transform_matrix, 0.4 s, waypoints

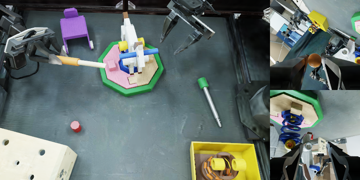R 154 -137 150, -49 55 -68, -73 -68 -2, 50. L 68 158 187, -52 -82 -24, 75 -31 -58, 19. Camera -261 -11 699, 44 -4 -90, 1 -100 5
right matrix: 0.476 -0.731 -0.490 0.154 -0.487 -0.683 0.545 -0.137 -0.733 -0.021 -0.680 0.150; gripper: 0.050
left matrix: -0.401 0.755 -0.519 0.068 0.483 -0.307 -0.820 0.158 -0.778 -0.580 -0.241 0.187; gripper: 0.019

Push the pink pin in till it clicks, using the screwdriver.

right matrix: 0.660 -0.359 -0.660 0.148 -0.248 -0.933 0.260 -0.194 -0.709 -0.008 -0.705 0.106
left matrix: 0.048 0.801 -0.597 0.035 0.426 -0.557 -0.713 0.163 -0.903 -0.220 -0.368 0.208; gripper: 0.000
